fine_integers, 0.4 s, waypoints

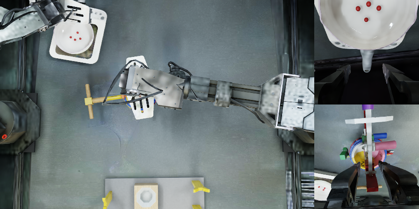R 82 55 113, 0 -1 -100, -99 -14 0, 38. L 320 242 107, 49 -9 -87, 18 98 0, 51. Camera 0 7 849, 7 0 -100, 0 -100 0
8155,5464,11282,23681,-20501,60,3813,31951,24200,10673,2302,26128,-647,5080

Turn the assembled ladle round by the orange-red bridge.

8155,5444,11587,23718,-20531,28,3524,31925,24204,10650,2287,26134,-647,5042
